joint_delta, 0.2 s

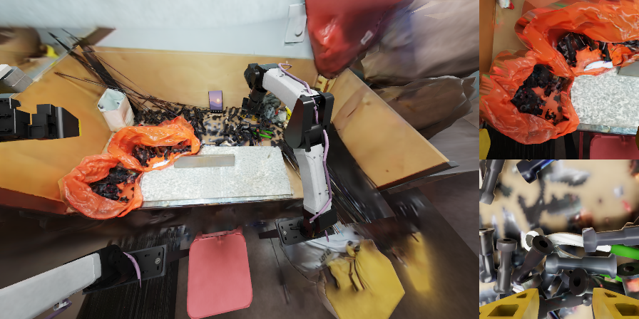R joints 11 142 135 -69 -1 29, 522 -186 91, 23 7 -97, -29 -95 -14, 35. L joints 13 77 96 -83 5 11, 274 342 308, 46 0 -89, 1 -100 0, 94. Camera 8 -6 550, 51 -16 -85, -18 -98 8

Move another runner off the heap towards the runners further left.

R471462449380508327499 L500500500500500500501
